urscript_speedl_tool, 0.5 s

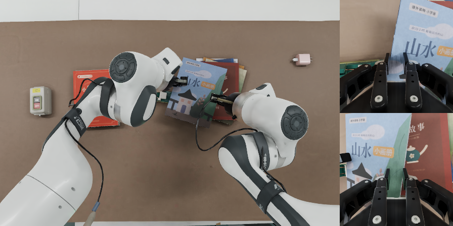R 168 759 137, -27 91 33, 93 34 -17, 26. L 26 778 195, 37 92 12, 93 -36 -11, 26. Camera 861, 0 99 11, 100 0 0

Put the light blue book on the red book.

speedl(in_tool([-0.032, -0.103, 0.032, 0.01, 0.00, -0.07]), a=5) # right
rq_move(179) # right
speedl(in_tool([-0.013, -0.102, -0.051, 0.01, 0.03, -0.07]), a=5) # left
rq_move(179) # left
